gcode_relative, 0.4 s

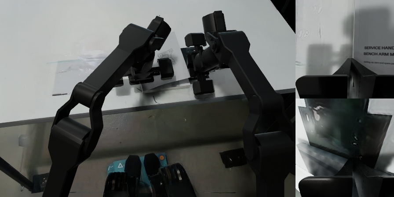R 546 -76 18, 40 32 -86, -85 -23 -48, 0. L 480 80 18, 31 10 -95, 29 -96 0, 0. Camera -13 18 622, 58 4 -81, 9 -100 2

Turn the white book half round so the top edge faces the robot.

T1 G91 G1 X-5.8 Y1.9 Z-1.2 A0.0 B0.0 C4.2 S0.0
T2 G91 G1 X-16.4 Y-2.9 Z-0.8 A-0.9 B2.8 C4.5 S0.0
